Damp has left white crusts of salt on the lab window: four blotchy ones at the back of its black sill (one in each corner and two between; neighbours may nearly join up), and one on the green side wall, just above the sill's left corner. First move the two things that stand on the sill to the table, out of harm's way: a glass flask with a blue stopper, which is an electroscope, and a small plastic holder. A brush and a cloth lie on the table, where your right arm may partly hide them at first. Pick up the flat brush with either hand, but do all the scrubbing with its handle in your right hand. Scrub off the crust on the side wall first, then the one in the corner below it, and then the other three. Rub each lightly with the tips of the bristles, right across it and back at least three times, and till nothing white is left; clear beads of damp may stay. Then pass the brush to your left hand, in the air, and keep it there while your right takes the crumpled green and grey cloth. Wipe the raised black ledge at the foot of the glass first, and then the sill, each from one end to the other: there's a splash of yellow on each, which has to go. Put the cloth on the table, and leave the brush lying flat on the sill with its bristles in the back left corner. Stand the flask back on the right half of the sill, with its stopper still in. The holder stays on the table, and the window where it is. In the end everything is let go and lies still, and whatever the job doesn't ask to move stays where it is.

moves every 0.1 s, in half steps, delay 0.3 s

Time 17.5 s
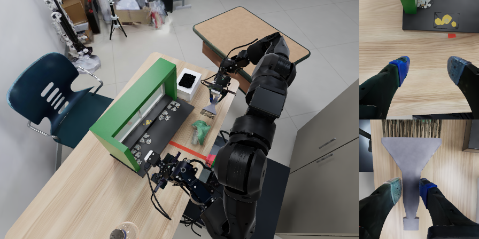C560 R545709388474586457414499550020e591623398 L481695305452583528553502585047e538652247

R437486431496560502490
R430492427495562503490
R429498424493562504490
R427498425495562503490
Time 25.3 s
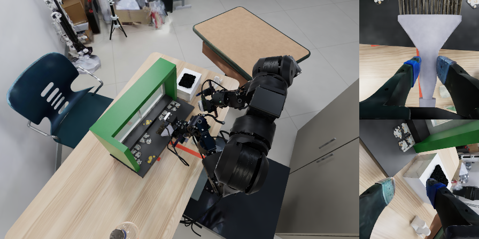C560 R521690383432561540475428565037e604636382 L498702348457587524552502586020e538664284

hold
R497500495504496500500 L504498503503502496490
R494500487509492500500 L502496508505506493490
R489504474514484497500 L502494517511512486490
R484504463521478496500 L500490522513514482490
R480506452530472497500 L494484532520518477490
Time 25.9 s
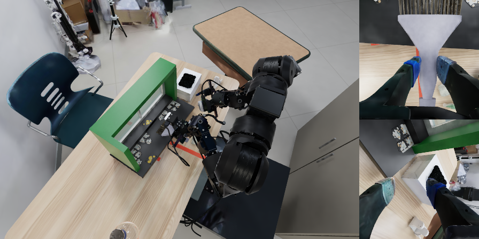C560 R520690382430559540473426562037e604637382 L500702349460588527554499584020e538664284

R476508443534466497500 L494480541524522472490
R473510437538462495500 L491478540523522471490
R471508436539460494500 L494480541522524469490e431492505
R472508436538462495500 L491482536519520475490e429490502
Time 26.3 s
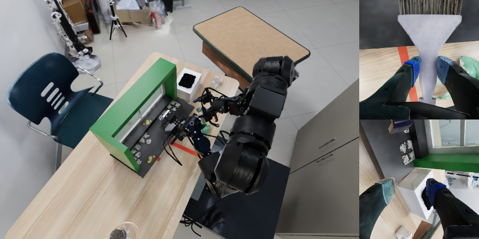C560 R517690374424554536462418542037e602641379 L502700354478589540563481576020e534664284

R474508439536464496500 L482486527515518486490
R477508449531468496500 L488488521513512489490
R479504457526474498500 L489490514506504490490
R483502470518482500500 L494492510504502496490e468492494
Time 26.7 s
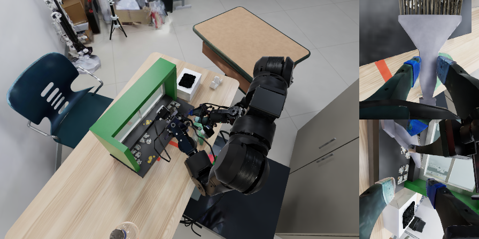C560 R513692361417549527451413506037e598647376 L502697361504584555567457560020e525663285

R488502479511488499500 L496494506e469492486
R494500492506494499500 L495498498
R496500497e490502507 L493498499
L496496502
